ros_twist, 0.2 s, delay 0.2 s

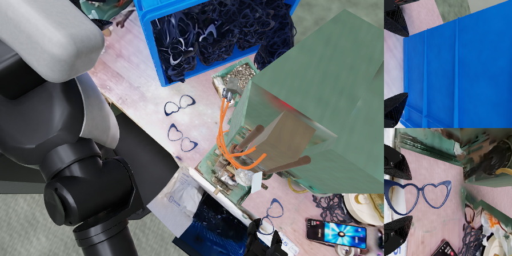R 314 -584 50, 68 25 -69, 31 -95 -3, 63. L 267 341 254, 79 -21 -58, -26 -97 0, 92. Camera 152 -336 1059, 14 20 -97, 82 -57 0

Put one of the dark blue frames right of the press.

right_twist: {linear: {x: 0.117, y: -0.016, z: -0.107}, angular: {x: 0.00, y: -0.01, z: -0.11}}
right_gripper: {position: 0.051}
left_twist: {linear: {x: 0.000, y: 0.000, z: 0.000}, angular: {x: 0.00, y: 0.00, z: 0.00}}
left_gripper: {position: 0.092}
